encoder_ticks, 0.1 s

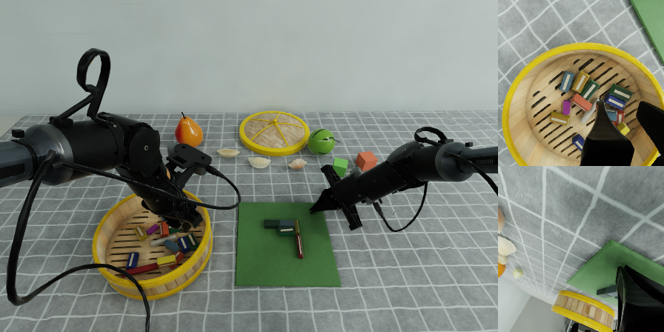R joints 6 117 -66 53 46 33, 381 -130 19, 10 60 -79, -89 -30 -34, 0. L joints -25 92 -63 0 53 10, 309 156 90, 16 -7 -98, -59 -81 -4, 40. Camera 4 27 507, 73 -1 -68, -1 -100 0
2112,3377,1297,2647,2573,2425,0,1767,3098,1327,2046,2647,2167,40

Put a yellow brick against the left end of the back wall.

2112,3377,1297,2647,2573,2425,0,1875,3074,1355,1980,2654,2388,41
